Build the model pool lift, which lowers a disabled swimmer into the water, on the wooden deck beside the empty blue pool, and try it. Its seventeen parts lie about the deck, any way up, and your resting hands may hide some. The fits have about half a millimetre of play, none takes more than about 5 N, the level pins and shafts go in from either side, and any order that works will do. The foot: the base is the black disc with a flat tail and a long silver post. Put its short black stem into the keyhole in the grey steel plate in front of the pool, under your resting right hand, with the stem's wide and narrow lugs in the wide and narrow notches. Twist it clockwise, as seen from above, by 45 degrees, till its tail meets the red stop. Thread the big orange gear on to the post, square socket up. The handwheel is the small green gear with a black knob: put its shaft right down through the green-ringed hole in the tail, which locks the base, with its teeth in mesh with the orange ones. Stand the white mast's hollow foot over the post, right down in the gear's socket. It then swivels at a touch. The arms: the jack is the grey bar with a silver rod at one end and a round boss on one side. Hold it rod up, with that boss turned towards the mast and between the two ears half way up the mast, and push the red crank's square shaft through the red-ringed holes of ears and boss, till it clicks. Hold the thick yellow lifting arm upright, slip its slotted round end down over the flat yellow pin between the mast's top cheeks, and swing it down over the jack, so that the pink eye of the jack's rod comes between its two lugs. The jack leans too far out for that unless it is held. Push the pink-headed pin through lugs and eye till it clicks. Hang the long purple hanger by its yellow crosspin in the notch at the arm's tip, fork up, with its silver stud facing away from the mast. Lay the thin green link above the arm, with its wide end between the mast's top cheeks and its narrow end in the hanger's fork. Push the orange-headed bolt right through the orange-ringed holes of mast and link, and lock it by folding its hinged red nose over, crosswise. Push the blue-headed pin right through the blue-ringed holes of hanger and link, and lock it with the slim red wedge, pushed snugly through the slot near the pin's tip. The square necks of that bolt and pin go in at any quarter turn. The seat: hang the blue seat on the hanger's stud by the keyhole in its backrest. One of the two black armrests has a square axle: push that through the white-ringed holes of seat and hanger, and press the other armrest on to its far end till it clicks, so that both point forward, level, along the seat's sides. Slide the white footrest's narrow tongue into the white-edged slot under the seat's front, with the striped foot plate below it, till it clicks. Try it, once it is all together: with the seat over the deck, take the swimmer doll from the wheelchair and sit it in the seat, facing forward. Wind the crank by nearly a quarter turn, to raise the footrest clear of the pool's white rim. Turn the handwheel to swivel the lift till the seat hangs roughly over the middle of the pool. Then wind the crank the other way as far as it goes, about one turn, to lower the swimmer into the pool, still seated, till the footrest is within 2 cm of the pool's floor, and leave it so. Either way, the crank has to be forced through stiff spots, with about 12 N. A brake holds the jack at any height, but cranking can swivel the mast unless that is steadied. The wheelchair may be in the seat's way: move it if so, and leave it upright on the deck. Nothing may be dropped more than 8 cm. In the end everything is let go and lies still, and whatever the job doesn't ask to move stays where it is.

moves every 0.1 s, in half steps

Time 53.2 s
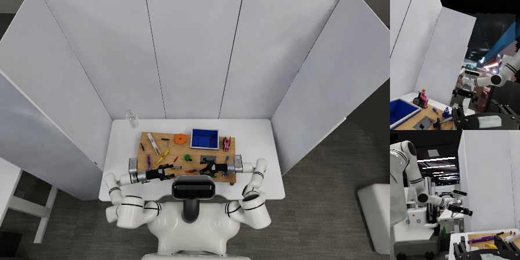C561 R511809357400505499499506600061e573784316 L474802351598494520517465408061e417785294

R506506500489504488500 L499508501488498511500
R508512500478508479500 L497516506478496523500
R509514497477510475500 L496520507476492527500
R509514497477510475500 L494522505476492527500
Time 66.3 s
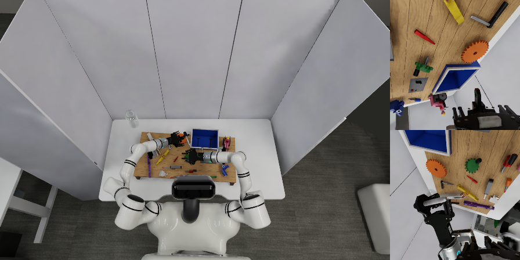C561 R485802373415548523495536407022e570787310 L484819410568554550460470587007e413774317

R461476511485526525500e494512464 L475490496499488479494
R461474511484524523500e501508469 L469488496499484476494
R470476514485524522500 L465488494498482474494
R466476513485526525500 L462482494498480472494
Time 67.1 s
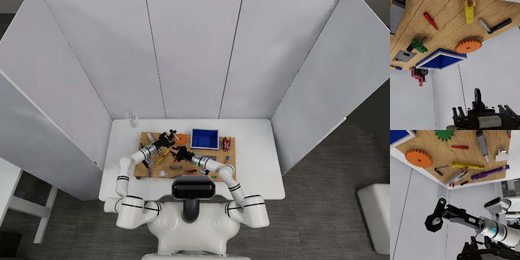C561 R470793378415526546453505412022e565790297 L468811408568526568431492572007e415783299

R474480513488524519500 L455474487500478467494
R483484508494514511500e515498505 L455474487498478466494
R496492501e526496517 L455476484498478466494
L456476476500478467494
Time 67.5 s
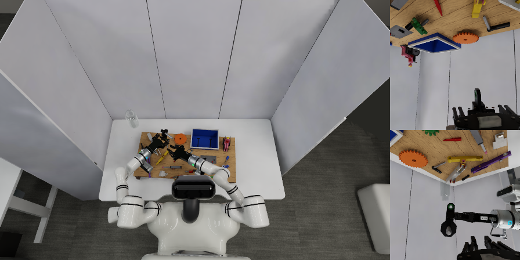C561 R468791380418523553446498416022e567790297 L459806405561511578421510560007e420786290

L459476467500478467494
L476488457499486479494
R497498497e532492522 L493498454498494489494e503498448
Re536490527 L500502459499496493494e495494456
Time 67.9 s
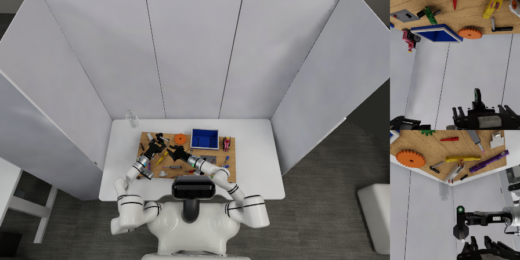C561 R467791380418523552446497416022e570789299 L455803397555504583418521553007e425788280

R503500503 L495504469
L496504481
L502500485
L506500483
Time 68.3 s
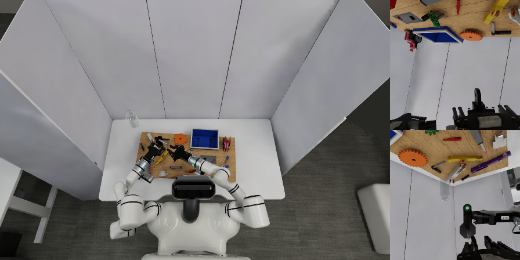C561 R467791380418523552446498416022e571789300 L454804394554503584417522552007e425787275

Re518494513 L506502483e488492481
Re517494512 L505500485e484490482
L499502487
L500502489
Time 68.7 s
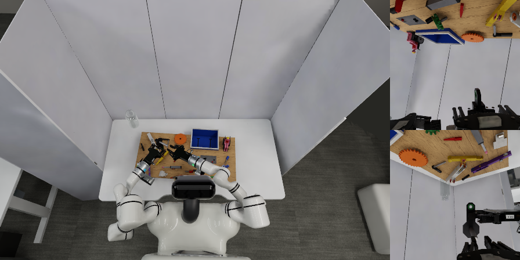C561 R467791380418523552446498416022e573788302 L455804391554503584417522552007e423786272

L503500486
L503500489
L503500494e489494494
Le487494498
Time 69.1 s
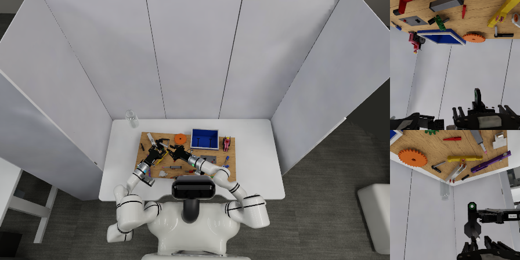C561 R467791380418523552446498416022e573788302 L456804389554503584418522552007e423785271

hold
hold
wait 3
R488504508499500501500
R480506513
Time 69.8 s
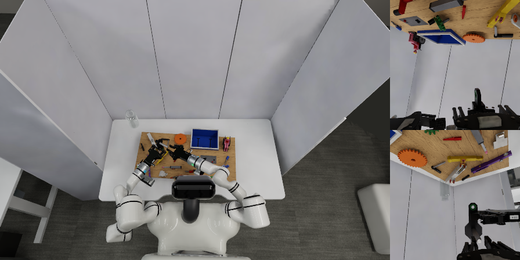C561 R466792381418523552446497416022e572788303 L456804389554503584418522552007e422785271

R478502512
R481500509499502501500
R485500511
R486500508
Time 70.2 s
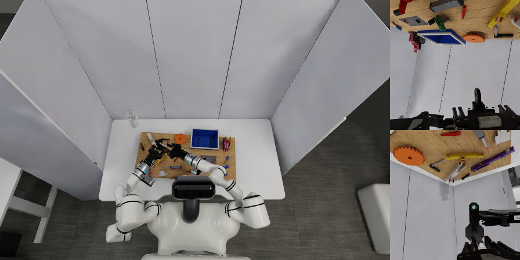C561 R463792383418523553445497416022e568789304 L456804389554503584418522552007e422785271

R490502507
R491500505
R490500507
R490500507
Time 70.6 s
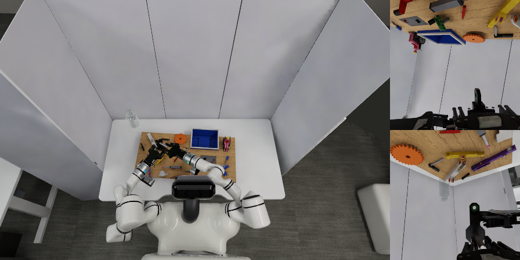C561 R461793384418523553445496416022e567789306 L456804389554503584418522552007e422785271

R491500505501500501490
R496500504501500501490
R497500500499500501482
R499500499499500501487
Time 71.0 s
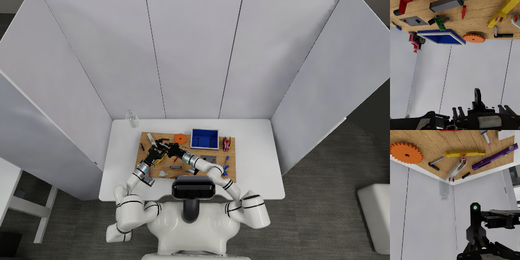C561 R460793385418522553445497416012e566788306 L456804389554503584418522552007e422785271

R499500499500500500489
R500500500500500500489
R500500500500500500489
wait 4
L500500500500500497514
L500500500500500497508
L501500501500500500506
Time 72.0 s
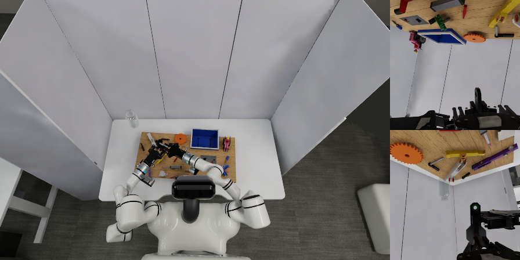C561 R460793384418522553445497416012e566788306 L456804389554503584418522552015e422785271

hold
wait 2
L499500499
L499500496
L489500483
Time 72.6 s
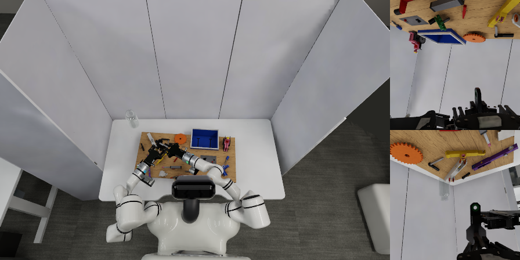C561 R460793385418522553445497416012e566788306 L455804389554503584418522553015e422785270

L481500471
L478500474
L482500478e482486481
L486498483e482486484
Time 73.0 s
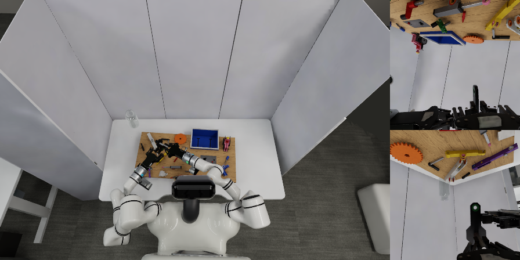C561 R460793385418522553445497416012e566788306 L452804384554503584418522553015e420783267

L486500485
L491498487
L492498488
L490500490
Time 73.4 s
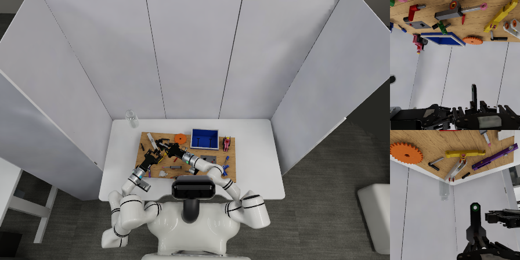C561 R460793385418522553445497416012e566788306 L451804381555503584418522553015e419782265

L490500490
L490500490
L493500493
L496500498
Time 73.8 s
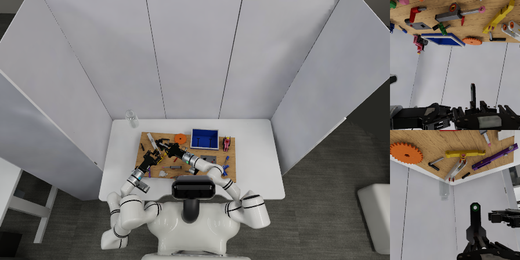C561 R460793385418522553445497416012e566788307 L450804380554503584418523552015e419781264

hold
hold
R515476502502494485490
R532454503505490470490
R535440503511488465490 L525512509495504491500
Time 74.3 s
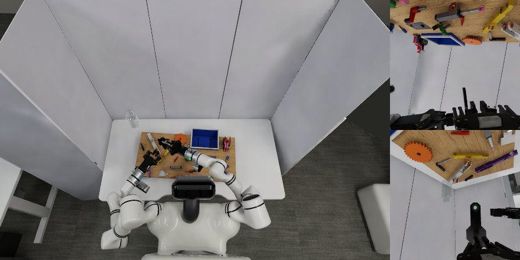C561 R464787385420532550448504415012e567786313 L450805380555503584418524553015e419782265

R535450500508488465490 L552522520491508481500
R524464499507492475490e494470558 L549516517493508484500
R520476501508490479490e490474542 L547514519493508484500
R521484497504488477490 L557520523489508480500
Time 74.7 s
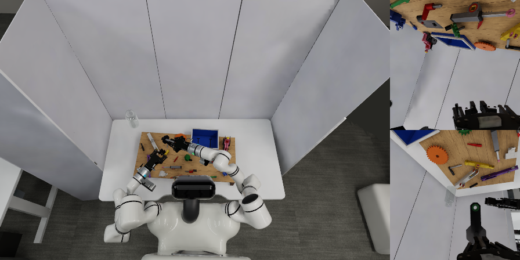C561 R470781386423545546456516412012e567778326 L460809384559502581425536555015e421784271

R527480502505490476490 L567520525491510478500
R534486504507486472490 L564522525491510478500e502512555
R539490504505484468490e500446552 L567522525490512477500e502510561
R531496507504490477490e489468532 L545512519493508484500
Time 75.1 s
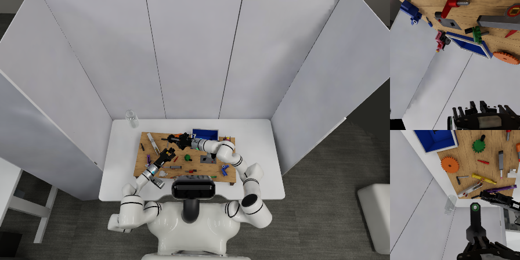C561 R477778387429557541468526409012e569768337 L472814389565498576435551556015e422787281

R525504501502486476490 L538506514496506487500
R537512501501482469490 L539512516493506487500
R548510510504482466490 L526504511497504491500
R548516507504480466490 L511496503
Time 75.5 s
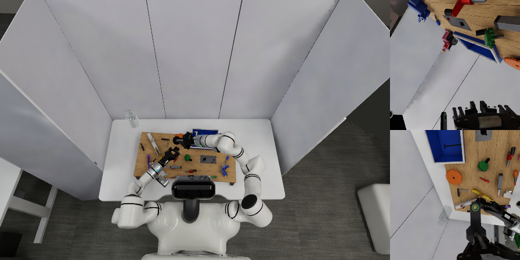C561 R484781386437571533486532406012e569759344 L477816391567496574440557557015e424788287

R548520507501478466490e499454525 Le487496504
R548524507501478466490e494458522 Le484494504
R544528506500480467490
R546532506500480467490
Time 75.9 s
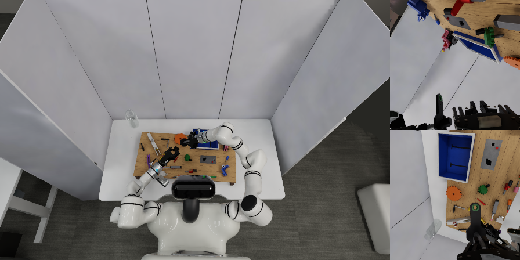C561 R493787387451584524510533406012e569751348 L477816391567495574440556557015e423787288

R546536506500478467490
R546540506500478467490
R546546506498478469490
R546552506497476470490
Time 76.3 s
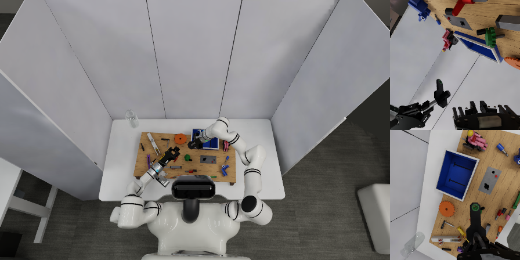C561 R503796389468593517533527410012e567746350 L478816391567495574441557557015e423787288

R545558504497478473490 Le486494505
R539560504497482476490 Le486494505
R528550504496486481490
R524552502496486484490
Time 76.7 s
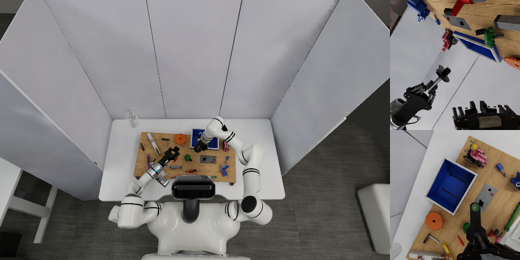C561 R510808389481598511549519415012e564745350 L477816391567496574440557557015e421787288

R525560504493484484490
R527568502492486483490
R518542502496492490490e480514496
R517542501496490490490
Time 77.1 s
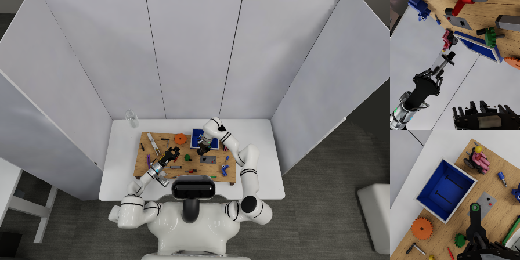C561 R514819390489599505558511419012e560747350 L478816391567495574441557557015e421787288

R524558499495486486490
R524560499495488486490
R513536502497492491490 Le487496504
R510530502497494494490 Le486494505
